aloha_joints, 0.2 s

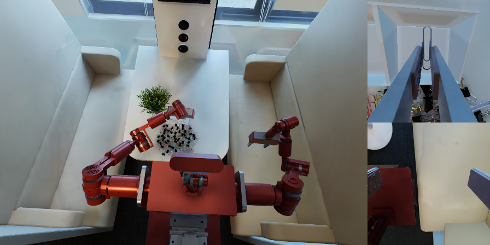R joints 141 -57 -100 -101 50 140 25, 331 -419 90, 4 0 -100, -2 -100 0, 94. L joints -138 -109 148 -57 -24 84 -51, 527 45 35, 23 -15 -96, -15 -98 12, 9. Camera -105 40 1201, 46 0 -89, 5 -100 2
[-2.411, -1.905, 2.583, -1.003, -0.418, 1.471, -0.898, 0.09, 2.458, -0.998, -1.751, -1.771, 0.866, 2.446, 0.432, 1.00]

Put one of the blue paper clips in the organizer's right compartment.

[-2.401, -1.907, 2.588, -0.982, -0.413, 1.447, -0.888, 0.00, 2.458, -0.998, -1.751, -1.771, 0.866, 2.446, 0.432, 1.00]
